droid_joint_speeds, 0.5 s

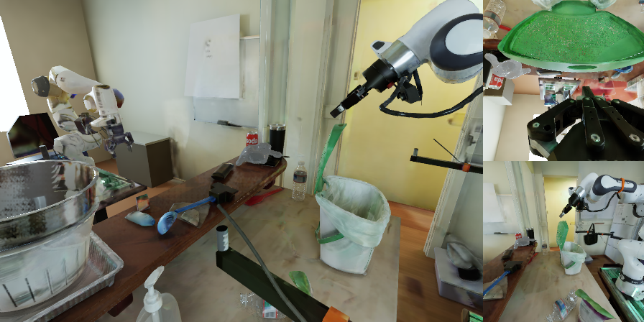R joints 32 -43 -40 -125 -11 132 -22, 513 -133 475, 66 20 -72, -28 96 2, 0. Camera 259 590 580, 61 -72 -34, -76 -65 0

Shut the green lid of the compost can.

[-0.09, -0.09, -0.02, -0.25, -0.04, 0.14, -0.04, 1.00]
